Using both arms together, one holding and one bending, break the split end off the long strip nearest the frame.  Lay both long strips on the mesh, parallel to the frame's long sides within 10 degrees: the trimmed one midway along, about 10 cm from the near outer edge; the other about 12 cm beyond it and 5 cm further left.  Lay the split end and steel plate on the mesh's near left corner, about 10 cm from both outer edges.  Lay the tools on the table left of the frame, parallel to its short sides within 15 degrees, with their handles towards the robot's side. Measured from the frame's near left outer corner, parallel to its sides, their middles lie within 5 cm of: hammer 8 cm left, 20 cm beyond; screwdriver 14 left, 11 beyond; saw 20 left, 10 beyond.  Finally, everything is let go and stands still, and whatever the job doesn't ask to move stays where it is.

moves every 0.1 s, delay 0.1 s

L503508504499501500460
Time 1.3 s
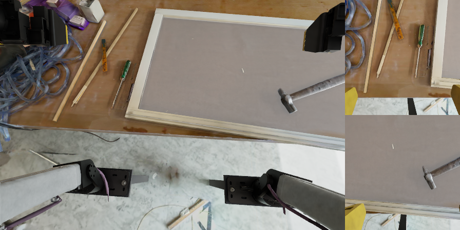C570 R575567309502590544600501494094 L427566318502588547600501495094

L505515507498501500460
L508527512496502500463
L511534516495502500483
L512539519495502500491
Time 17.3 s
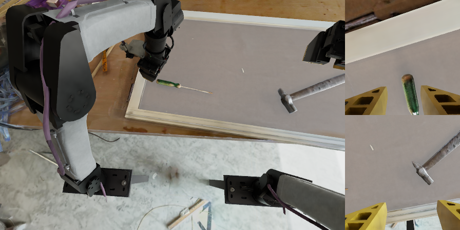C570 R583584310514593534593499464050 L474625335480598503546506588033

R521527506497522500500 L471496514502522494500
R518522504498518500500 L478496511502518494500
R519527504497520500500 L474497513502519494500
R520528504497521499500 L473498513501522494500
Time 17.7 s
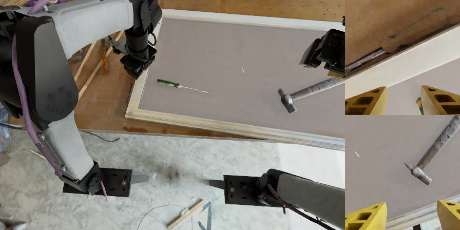C570 R587591312518594528586499449050 L465624338484599505560506580033

R517522503498518499500 L480498510501518494500
R518526503497519500500 L474497512502519495500
R520528503497522500500 L472497512502522494500
R517523502497518500500 L479497509502519495500
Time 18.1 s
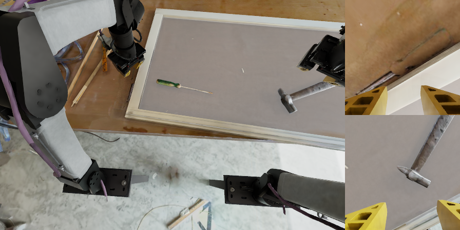C570 R592599313522595523576498435050 L455625341487599505573506568033

R518528501496520500500 L474497511502520495500
R519529501496521500500 L472498512502522495500
R516524500497518500500 L479498510502519495500
R518528499496519500500 L473498512502519495500
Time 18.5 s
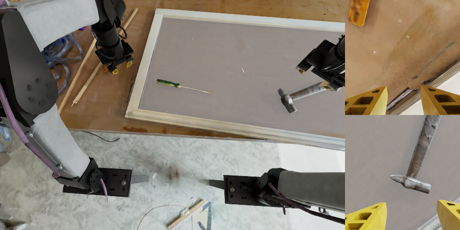C570 R596607314523596515564497423050 L445625343490599504583506555033

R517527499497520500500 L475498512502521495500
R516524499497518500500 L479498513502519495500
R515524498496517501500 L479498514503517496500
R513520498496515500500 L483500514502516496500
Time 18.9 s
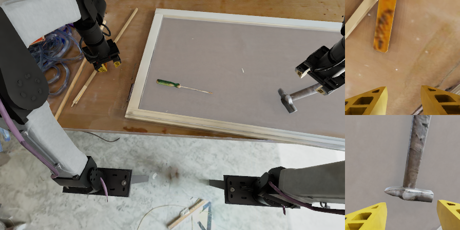C570 R600614315523597510551496414050 L436624345493600505591504542033

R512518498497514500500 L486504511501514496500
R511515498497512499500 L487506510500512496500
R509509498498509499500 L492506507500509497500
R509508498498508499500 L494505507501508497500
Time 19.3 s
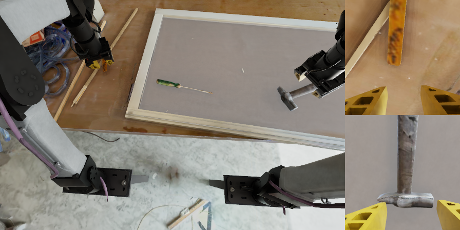C570 R602619316522597506542496409050 L431624346495600505595504531033

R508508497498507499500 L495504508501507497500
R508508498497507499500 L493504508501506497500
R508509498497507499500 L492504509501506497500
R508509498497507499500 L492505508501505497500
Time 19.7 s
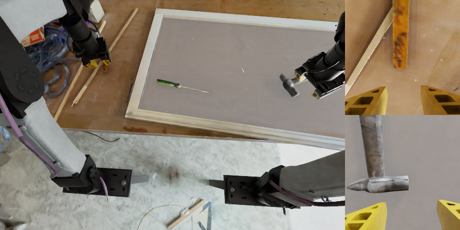C570 R603621316522598504537496407050 L428624347495600504597504525033

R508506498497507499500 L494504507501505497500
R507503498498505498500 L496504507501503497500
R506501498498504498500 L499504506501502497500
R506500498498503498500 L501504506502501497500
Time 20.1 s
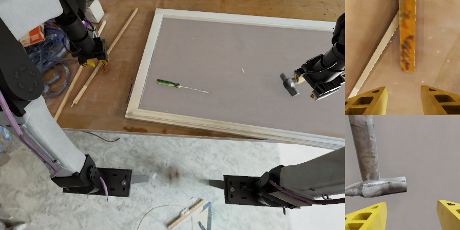C570 R604623316521598503534495406050 L426624347495600504597504522033

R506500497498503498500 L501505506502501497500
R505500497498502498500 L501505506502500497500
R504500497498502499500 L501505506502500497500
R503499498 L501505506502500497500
